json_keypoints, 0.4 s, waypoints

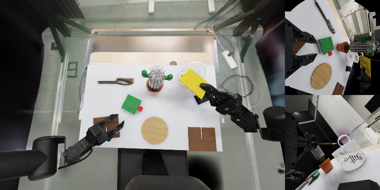R 301 -205 169, 62 78 6, -44 40 -80, 4. L 145 184 79, 54 -55 -64, -71 -70 0, 42. Camera 152 43 729, 19 4 -98, 3 -100 -3
{"right": {"points": [226.8, -299.6, 162.0, 306.1, -210.3, 178.5, 295.6, -200.7, 159.3]}, "left": {"points": [79.7, 249.6, 155.1, 122.8, 162.0, 78.9, 166.7, 205.5, 78.7]}}

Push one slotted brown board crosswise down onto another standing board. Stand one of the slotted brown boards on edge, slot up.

{"right": {"points": [210.1, -348.4, 261.1, 274.1, -256.3, 217.2, 260.7, -256.2, 202.4]}, "left": {"points": [79.8, 249.4, 155.4, 122.8, 161.7, 79.1, 166.7, 205.3, 78.8]}}
